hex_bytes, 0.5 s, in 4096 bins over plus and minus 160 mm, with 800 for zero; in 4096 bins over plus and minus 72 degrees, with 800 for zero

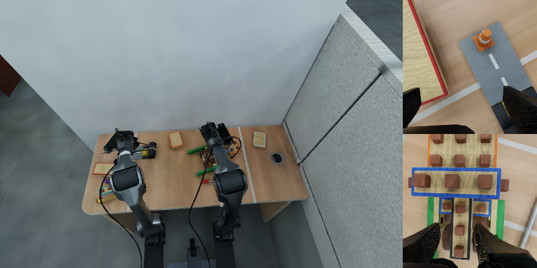R 70 905 525, 18 96 20, 39 11 -91, 42. L -370 947 498, -26 96 9, 38 1 92, 98. Camera 1026, 0 83 56, 100 0 0

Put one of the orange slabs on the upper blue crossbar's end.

7F080981E7F080A7F390444FD276DC7487F0AA5000
